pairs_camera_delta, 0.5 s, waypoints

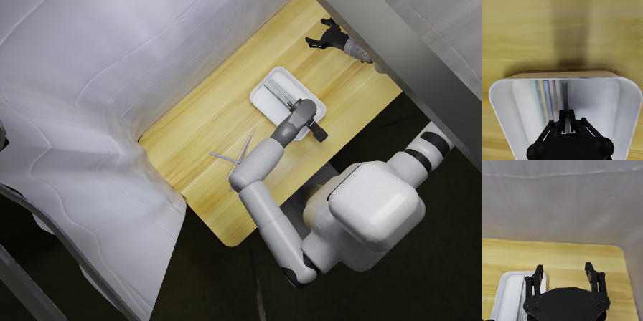R 245 -422 1145, -61 -52 60, 65 -76 1, 72. L 233 -181 1446, 10 -6 99, -68 72 11, 7. Camera 1457, 0 -4 -100

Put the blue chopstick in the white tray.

R: rotation rx=+0.0 ry=-0.1 rz=+0.0 | L: position x=+0 y=+0 z=+1 rotation rx=+0.1 ry=+0.3 rz=-0.1 grip=+15
